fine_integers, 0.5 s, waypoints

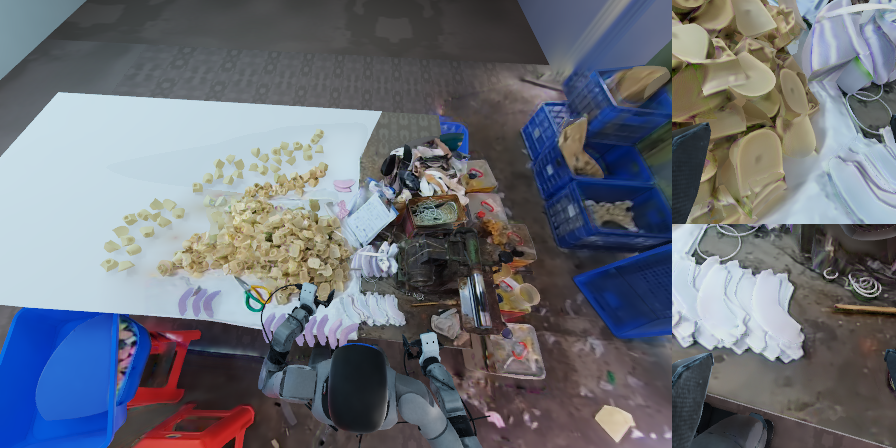R 157 -218 143, 77 19 -61, 24 -97 0, 82. L 292 117 138, 80 -40 -45, -32 -91 25, 82. Camera 56 53 1109, 46 3 -89, 8 -100 0
15689,-21825,14336,-27139,-3316,-13284,8220,29162,11734,13841,23786,-2211,13784,8220

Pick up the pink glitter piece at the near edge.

15690,-21825,14337,-27139,-3316,-13284,8220,26073,2949,9748,25421,-1233,10983,8220
